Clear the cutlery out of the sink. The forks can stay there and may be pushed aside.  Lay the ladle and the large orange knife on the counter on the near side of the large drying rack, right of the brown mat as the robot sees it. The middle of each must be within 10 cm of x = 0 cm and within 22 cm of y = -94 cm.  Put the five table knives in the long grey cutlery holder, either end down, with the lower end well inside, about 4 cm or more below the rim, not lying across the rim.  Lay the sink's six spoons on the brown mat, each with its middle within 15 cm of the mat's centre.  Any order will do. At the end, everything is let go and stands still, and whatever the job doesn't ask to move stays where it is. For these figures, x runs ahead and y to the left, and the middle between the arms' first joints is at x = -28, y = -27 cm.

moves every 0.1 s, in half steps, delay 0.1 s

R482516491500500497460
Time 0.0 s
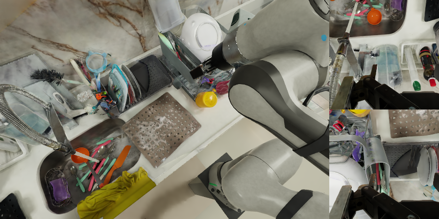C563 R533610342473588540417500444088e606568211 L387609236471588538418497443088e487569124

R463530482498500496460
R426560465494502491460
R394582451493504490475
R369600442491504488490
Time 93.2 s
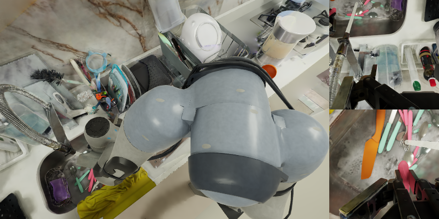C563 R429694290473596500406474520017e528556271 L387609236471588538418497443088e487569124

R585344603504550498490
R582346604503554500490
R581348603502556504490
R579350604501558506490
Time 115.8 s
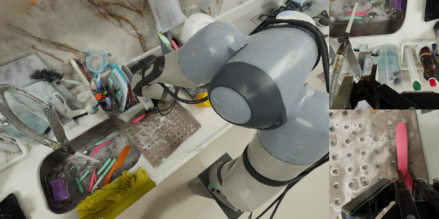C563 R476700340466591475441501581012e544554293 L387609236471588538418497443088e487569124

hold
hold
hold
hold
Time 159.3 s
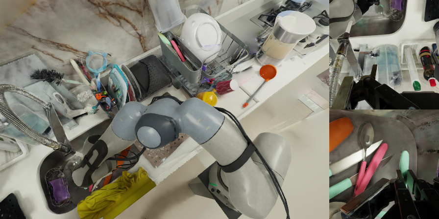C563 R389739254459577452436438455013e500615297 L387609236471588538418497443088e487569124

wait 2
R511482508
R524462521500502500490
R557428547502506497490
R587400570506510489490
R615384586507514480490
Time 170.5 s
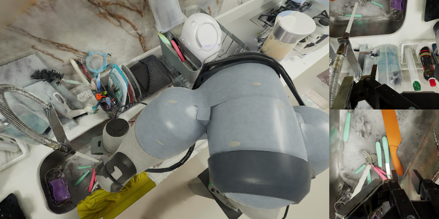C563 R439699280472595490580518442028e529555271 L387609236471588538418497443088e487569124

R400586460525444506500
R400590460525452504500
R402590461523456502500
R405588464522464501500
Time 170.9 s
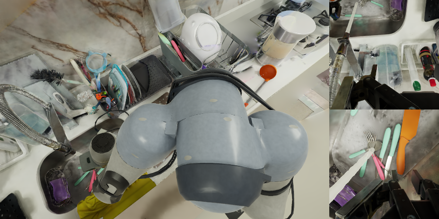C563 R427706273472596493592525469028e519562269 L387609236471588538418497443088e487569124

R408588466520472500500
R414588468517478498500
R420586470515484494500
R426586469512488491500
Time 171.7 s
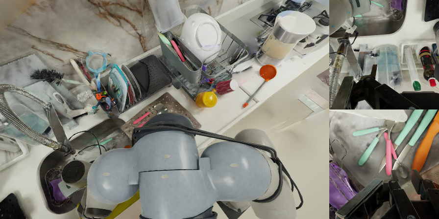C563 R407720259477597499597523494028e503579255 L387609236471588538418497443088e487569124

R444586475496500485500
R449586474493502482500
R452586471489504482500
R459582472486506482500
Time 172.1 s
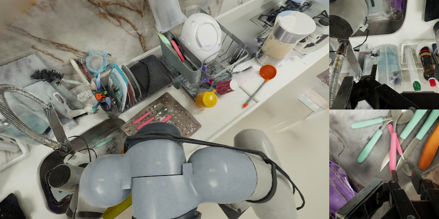C563 R401726254485599497599515495028e499587254 L387609236471588538418497443088e487569124

R466580472483508482500
R475568484486508489500
R480558493489508494500
R488550496492506497500
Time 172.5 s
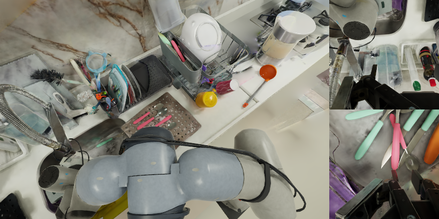C563 R397731251492599493599508493028e495594255 L387609236471588538418497443088e487569124

R495544494492506497500
R496542492492504497500
R498542493492504497500
R498540496494504498500
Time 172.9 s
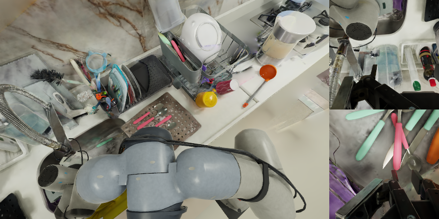C563 R396732251493599492599507492028e494597256 L387609236471588538418497443088e487569124

R498532499
R498520499
R498506496
R498494496
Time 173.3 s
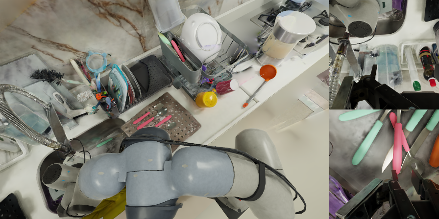C563 R396738251494599490599505490028e493601257 L387609236471588538418497443088e487569124

R500490497
R503492500
R504494501
R507494500
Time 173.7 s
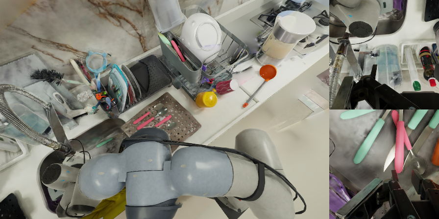C563 R395737250493599490599506489028e493601257 L387609236471588538418497443088e487569124

R507494500
R507494500
R507494500
R507494500
R507496500
R507498500
R504500501
hold
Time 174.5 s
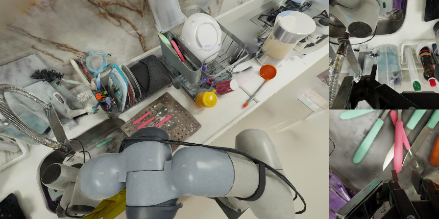C563 R396737250493599490599506490028e493601257 L387609236471588538418497443088e487569124

hold
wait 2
R494522498
R492544497
R491566496500498500500
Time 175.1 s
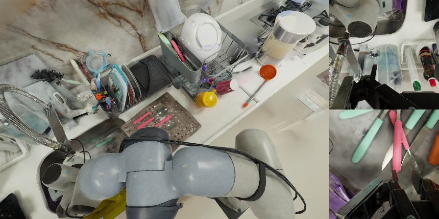C563 R396737250493599490599506490028e493601257 L387609236471588538418497443088e487569124

R488584493
R480582493
R475570494
R472556494
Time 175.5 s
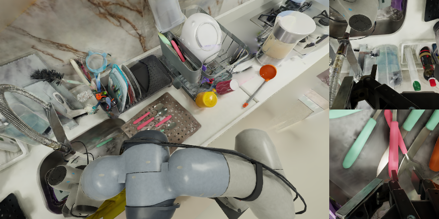C563 R398745250495599490599504491028e492605256 L387609236471588538418497443088e487569124

R472546494
R474540495
R475540494
R478534496
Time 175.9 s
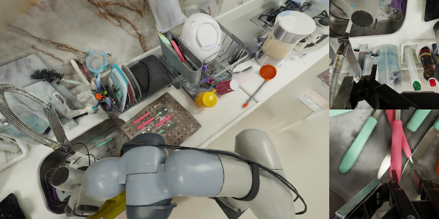C563 R397749249494599490599505491028e491610256 L387609236471588538418497443088e487569124

R480528497
R480524497
R481520498
R481518498
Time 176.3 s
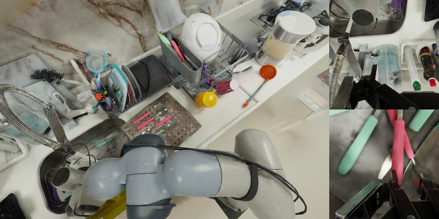C563 R396751249494599490599505491028e491612256 L387609236471588538418497443088e487569124

R483516500
R484510501
R492508501
R496504502
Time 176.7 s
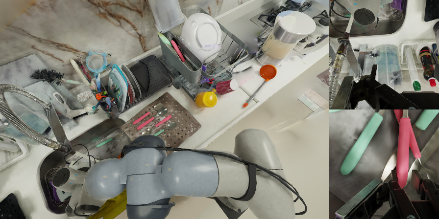C563 R394753248493599490599506491028e490615256 L387609236471588538418497443088e487569124

R503504502
R505504504
R506504505
R506504505
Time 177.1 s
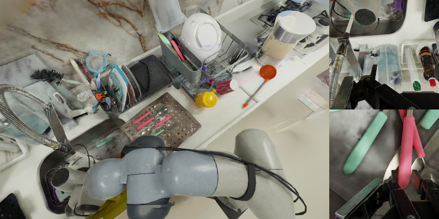C563 R393753248493599489599506492028e490616256 L387609236471588538418497443088e487569124

R506504505
R506502502
R506502502
R506502502
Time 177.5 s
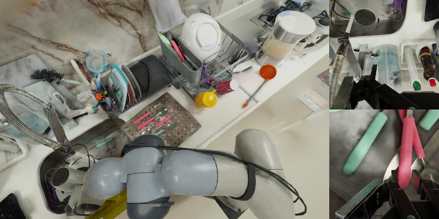C563 R394753248493599489599506491028e490616257 L387609236471588538418497443088e487569124

R506502502
R506502502501500498472
R506502502500500500472
R504502501500500500474
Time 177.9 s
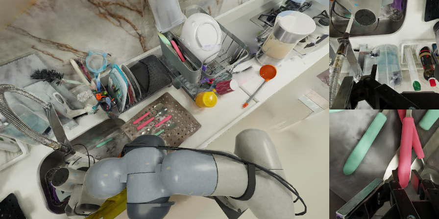C563 R394753248493599489599506491022e490616257 L387609236471588538418497443088e487569124

R504504501502500501483
R504502501502500501483
R504502501502500501483
R504502501
R504502501
R504502501
R504502501
R504502501
R504502501
R504502501
R504502501
R504502501
R504502501
R504502501
R504502501
R504502501
R504502501
R504502501
R504502501
R504502501
R506484502501502506490
R506466505498504509490
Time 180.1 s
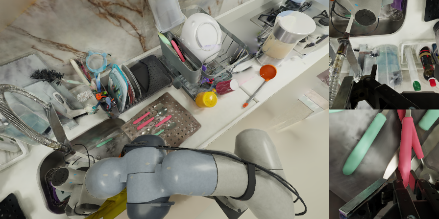C563 R394753248493599490599506491017e490616257 L387609236471588538418497443088e487569124

R511442508502506511490
R519418512503506512490
R527406518507508510490
R532398524511510508490
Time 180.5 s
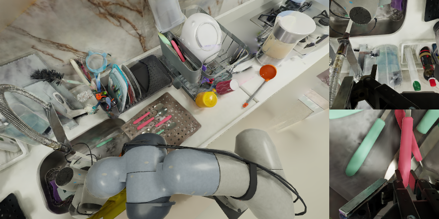C563 R394751250488599491599511489017e491612257 L387609236471588538418497443088e487569124

R541408538515514506490
R547424550518516509490
R556442559517520510490
R561454565514524511490
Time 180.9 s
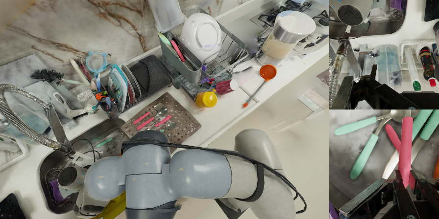C563 R399745256484599497597515483017e493603256 L387609236471588538418497443088e487569124

R563456569510528510490
R560452570506530509490
R554446568501532508490
R550444567496532509490
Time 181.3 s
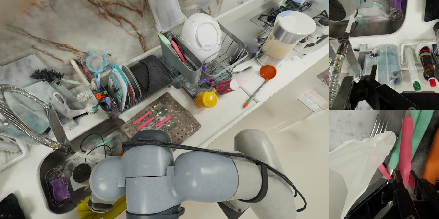C563 R407745266481598505594520472017e494598255 L387609236471588538418497443088e487569124

R541442566490534507490
R533442567485534506490
R518442566481534506490
R508444566479534504490
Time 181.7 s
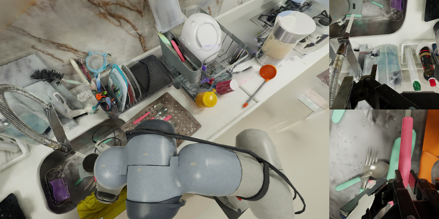C563 R414744276480598505588520458017e495594261 L387609236471588538418497443088e487569124

R498444563479532504490
R492448561479530504490
R479450554483528502490
R466450549488526503490
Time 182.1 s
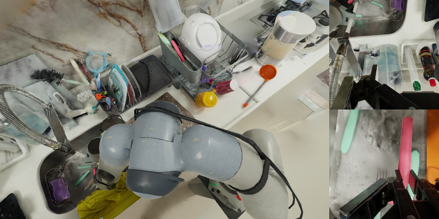C563 R415742287479598500581517443017e497593272 L387609236471588538418497443088e487569124

R456464542488522503490
R450478533489520502490
R456504525489514502490
R461526518490510503490
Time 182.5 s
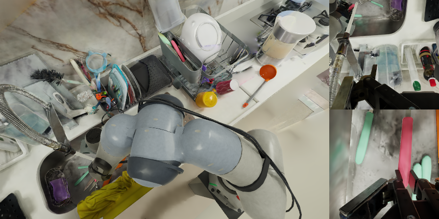C563 R411740294479598498575514436017e498594277 L387609236471588538418497443088e487569124

R467532510492506504490
R471530506493504502490
R473522502495502504490
R473512502
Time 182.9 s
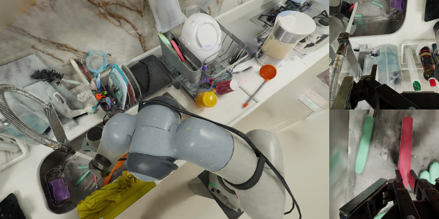C563 R410748296480598496574512433017e496600279 L387609236471588538418497443088e487569124

R473508502
R475506504
R474496505
R475488506
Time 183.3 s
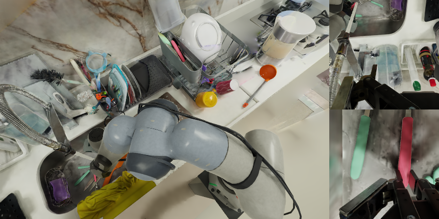C563 R410752296481598495573511433017e495604280 L387609236471588538418497443088e487569124

R476484505
R479482504
R480482503
R480482503
R482484504
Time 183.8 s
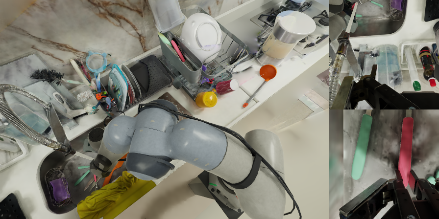C563 R409752296480598495573511433017e495605280 L387609236471588538418497443088e487569124

R488486503
R494490501
R501494498
R502496497
